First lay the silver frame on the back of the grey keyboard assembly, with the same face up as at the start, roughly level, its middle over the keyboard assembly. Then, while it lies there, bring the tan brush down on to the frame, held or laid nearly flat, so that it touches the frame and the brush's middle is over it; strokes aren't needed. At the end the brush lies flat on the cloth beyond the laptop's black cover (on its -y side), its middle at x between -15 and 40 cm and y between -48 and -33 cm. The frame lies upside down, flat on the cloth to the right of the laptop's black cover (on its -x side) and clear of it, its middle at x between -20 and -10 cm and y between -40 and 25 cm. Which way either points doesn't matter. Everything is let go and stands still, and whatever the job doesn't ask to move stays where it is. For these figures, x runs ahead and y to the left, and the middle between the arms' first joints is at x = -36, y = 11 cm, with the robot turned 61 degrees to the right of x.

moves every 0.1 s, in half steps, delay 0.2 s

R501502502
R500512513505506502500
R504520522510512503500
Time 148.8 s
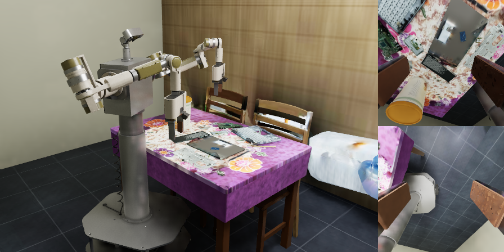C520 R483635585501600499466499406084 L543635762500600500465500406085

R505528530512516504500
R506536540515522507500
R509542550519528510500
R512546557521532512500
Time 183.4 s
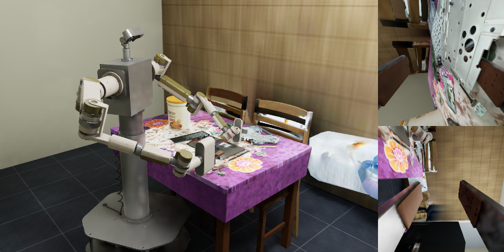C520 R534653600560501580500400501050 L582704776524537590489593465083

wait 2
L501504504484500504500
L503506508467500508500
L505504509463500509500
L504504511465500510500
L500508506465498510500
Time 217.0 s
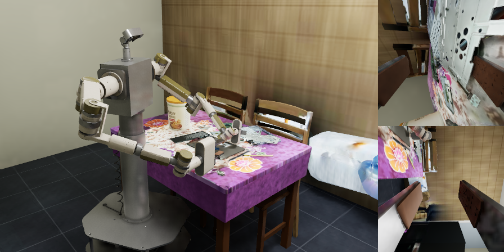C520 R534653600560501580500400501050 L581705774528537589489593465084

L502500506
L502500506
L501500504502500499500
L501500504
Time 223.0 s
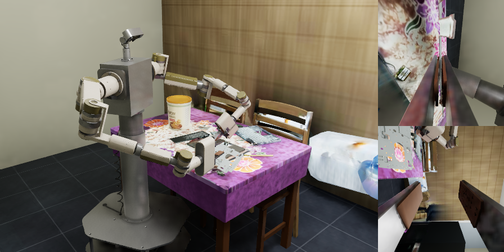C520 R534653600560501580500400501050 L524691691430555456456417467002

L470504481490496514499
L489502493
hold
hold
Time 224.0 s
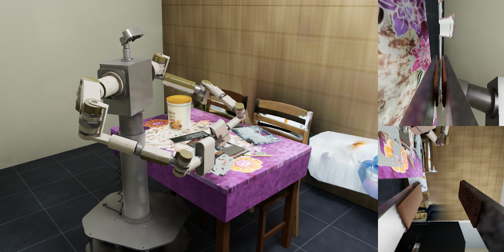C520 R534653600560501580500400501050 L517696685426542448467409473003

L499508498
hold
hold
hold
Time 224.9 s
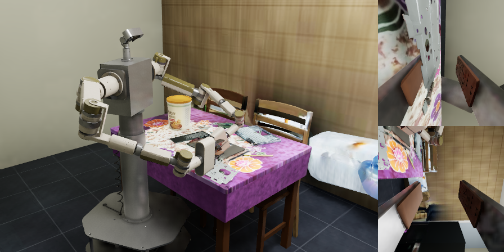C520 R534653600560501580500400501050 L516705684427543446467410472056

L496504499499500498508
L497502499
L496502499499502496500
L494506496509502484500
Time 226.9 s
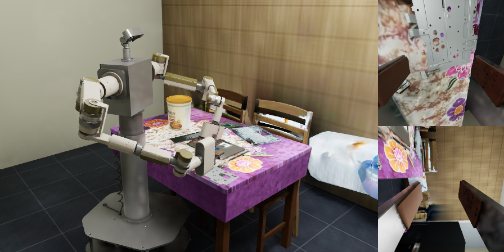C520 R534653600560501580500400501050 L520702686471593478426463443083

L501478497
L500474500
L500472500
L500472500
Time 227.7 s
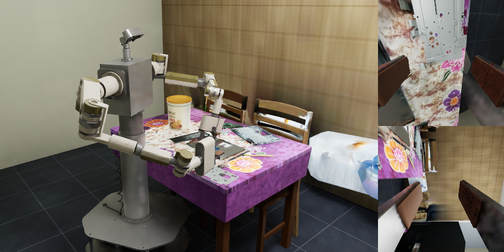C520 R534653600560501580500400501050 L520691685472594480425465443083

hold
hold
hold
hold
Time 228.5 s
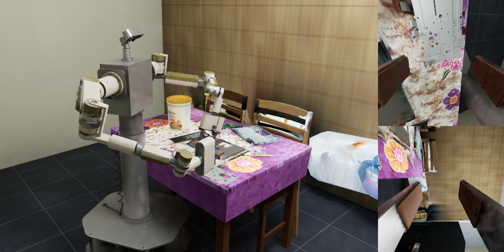C520 R534653600560501580500400501050 L520691686472594480425465443083

hold
hold
hold
hold
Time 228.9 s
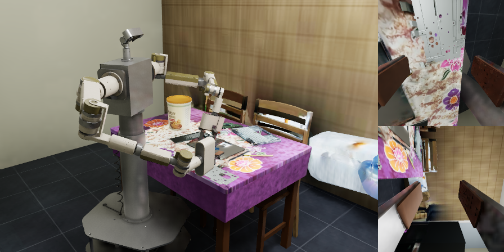C520 R534653600560501580500400501050 L520691686472594480425465443083

hold
hold
hold
hold
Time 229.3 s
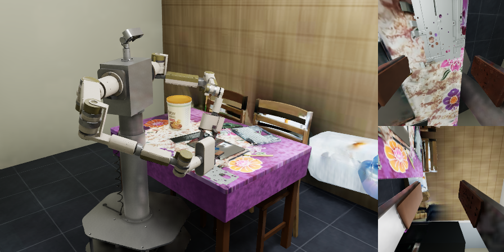C520 R534653600560501580500400501050 L520691686472594480425465443083

done
